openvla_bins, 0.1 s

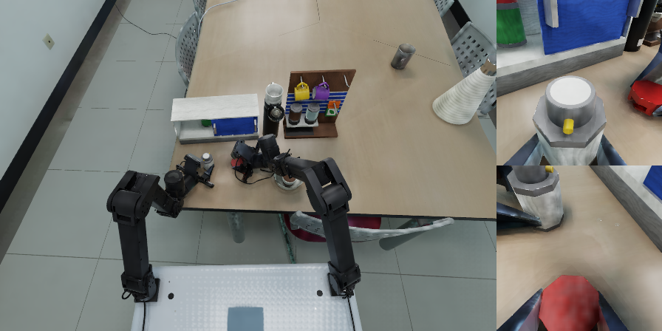R -43 -10 1050, -76 5 65, 35 -81 47, 44. L -162 -6 1045, 52 -61 60, 85 45 -27, 44. Camera 921, -2 -50 -87

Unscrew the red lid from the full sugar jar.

128 128 128 128 128 128 95 128 128 128 128 128 128 94
